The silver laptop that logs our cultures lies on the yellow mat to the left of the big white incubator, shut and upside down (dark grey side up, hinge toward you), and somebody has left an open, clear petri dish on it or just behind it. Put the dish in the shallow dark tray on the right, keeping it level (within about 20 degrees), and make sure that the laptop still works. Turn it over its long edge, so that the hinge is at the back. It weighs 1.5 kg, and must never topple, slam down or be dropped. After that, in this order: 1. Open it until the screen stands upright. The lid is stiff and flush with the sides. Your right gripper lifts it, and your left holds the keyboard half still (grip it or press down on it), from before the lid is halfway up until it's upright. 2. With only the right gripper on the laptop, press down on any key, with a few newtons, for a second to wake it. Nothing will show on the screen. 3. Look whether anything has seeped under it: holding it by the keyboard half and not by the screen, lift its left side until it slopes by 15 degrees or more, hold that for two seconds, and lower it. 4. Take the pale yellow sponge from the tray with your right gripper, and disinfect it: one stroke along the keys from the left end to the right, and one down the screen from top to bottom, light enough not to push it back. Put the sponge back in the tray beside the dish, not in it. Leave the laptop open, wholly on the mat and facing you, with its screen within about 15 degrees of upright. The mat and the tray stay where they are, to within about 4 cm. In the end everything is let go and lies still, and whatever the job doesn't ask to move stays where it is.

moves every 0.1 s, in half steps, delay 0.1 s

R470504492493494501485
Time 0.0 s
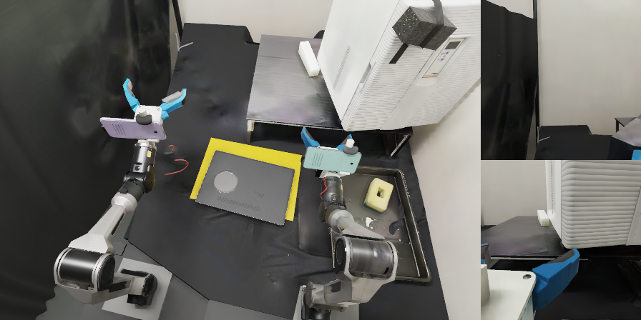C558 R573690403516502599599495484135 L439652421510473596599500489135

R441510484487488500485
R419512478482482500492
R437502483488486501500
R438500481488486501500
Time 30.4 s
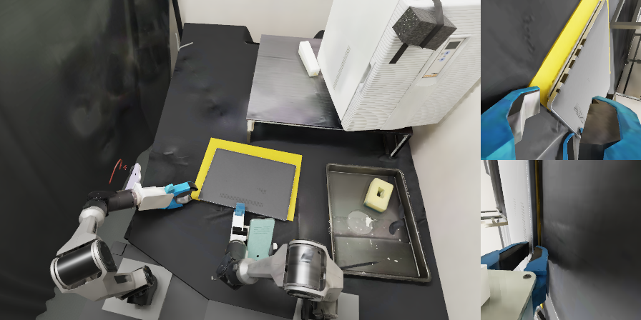C558 R500736351512562578496579438012 L462730362573553544540416536048

R496450509501502507490 L521500512
R493450510501502507490 L525500512
R491450509502502510490 L530500517
R487450509502500510490 L533502519
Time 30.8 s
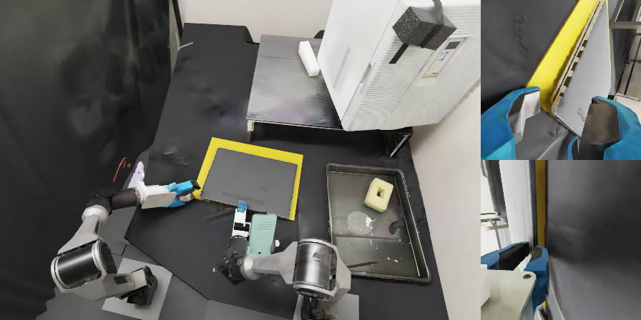C558 R501734352514564575495577436012 L465730363572554544541416536048

R481454506505500509490 L529502514496498494500
R474458503505498509490 L527502513496498494500
R470460501505496509490 L526504511495498496500
R470460501506496510490 L531504513495498496500
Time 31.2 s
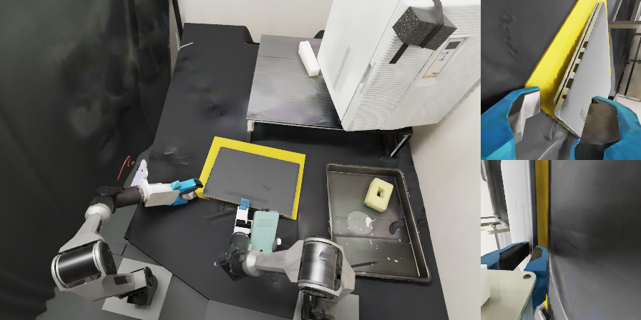C558 R503732353515565574494576435012 L467730365572554544541416535048

R470462501506496510490 L531504513496500494500
R470462501506496510490 L535504515496500494500
R473466500506496510490 L539502519497500492500
R475474501505496507490 L539502519499500493500
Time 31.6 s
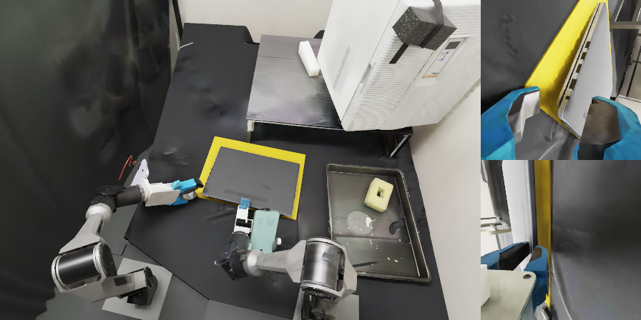C558 R503731353515565574493576435011 L467730365571555544543417536048

R476482499504494506490 L538502519499500493500
R476490499503494504490 L538502519499500493500
R480494499501494503490 L538502519500500491500
R482496500 L538502519500500491500
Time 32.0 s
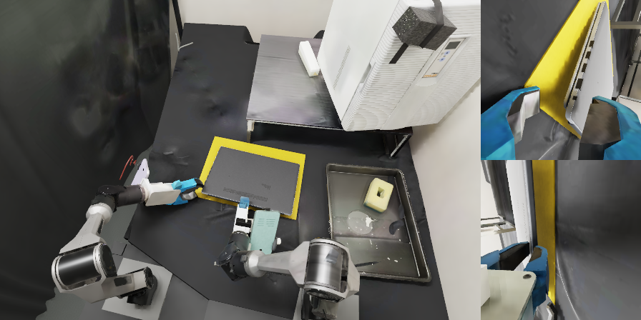C558 R502728353515564575491577436010 L467730365570556544543417536049

R485500499 L538502519500500491500
R487500500 L538502519500500491500
R488500501 L538502519500500491500
R489500499 L538502519500500491500
R491500500 L538502519500500491500
R491500500 L538502519500500491500
R491502500 L536502518500500491500
R494502499 L538502519500500491500
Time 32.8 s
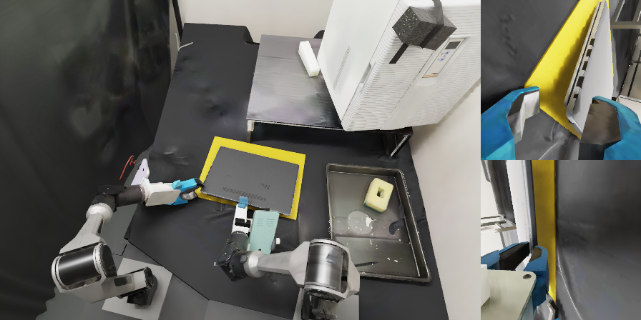C558 R501728353513564576491577437010 L467730365570556544543417536049

R496502498 L538502519500500491500
L536502518500500491500
L536502518500500491500
R500500500 L500500500500500500500
hold
L504500502
L504500502
L505500503
L502496501497500496509
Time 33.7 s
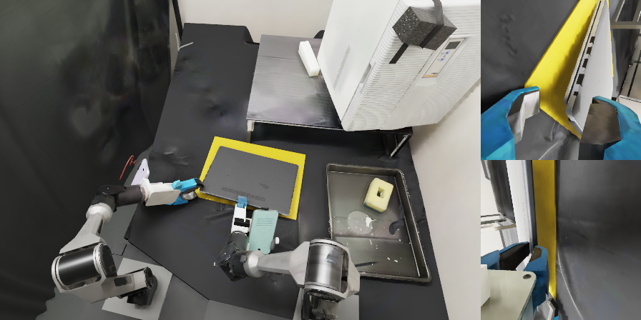C558 R500728353512564576491577437010 L467730365570556544543417536049

L500492500499500497509
L503488499498500495506
L503488499497500492500
L513490502498500495500
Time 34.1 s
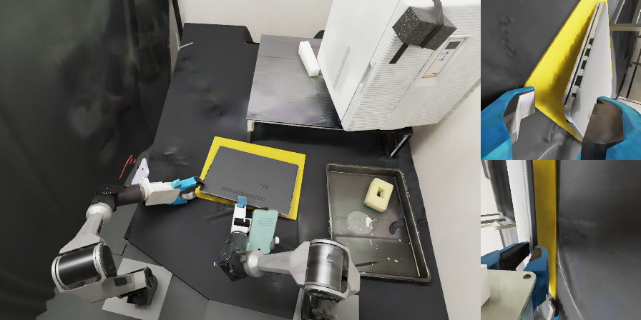C558 R500728353512564576492577437010 L467729365570556545542417537057

L524490505498502495500
L531492509497502492500
L537492511497502487500
L538492510497502487500
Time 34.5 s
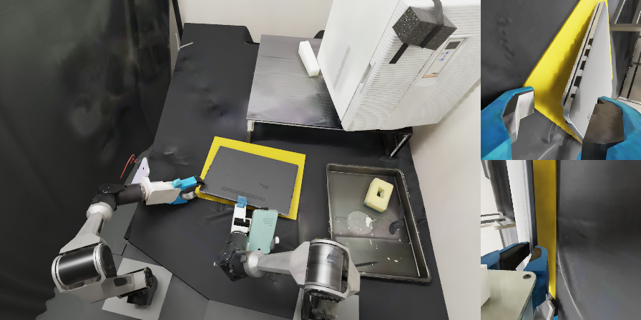C558 R500728353512564576492577436010 L467729366570556544543417537058

L542494510498502486500
L548492510497502483500
L552492512497504483500
L552492512497504483500
L557494515498502481500
L564496516496502480500
L563498517496502480500
L563498517496502480500
